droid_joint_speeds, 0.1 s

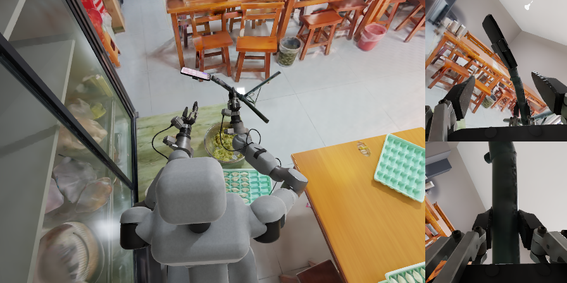R joints -21 55 -29 77 -17 -11 49, 724 -178 475, 84 7 53, -46 -42 78, 30. L joints 44 -74 4 -125 -61 1 -46, 576 36 535, 97 -21 7, -20 -66 72, 71. Camera -154 -50 1380, 52 -1 -85, -5 -100 -3

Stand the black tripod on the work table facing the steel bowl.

[-0.02, 0.61, -0.18, -0.25, -0.47, 0.00, 0.62, 1.00, 0.00, 0.00, 0.00, 0.00, 0.00, 0.00, 0.00, 0.30]
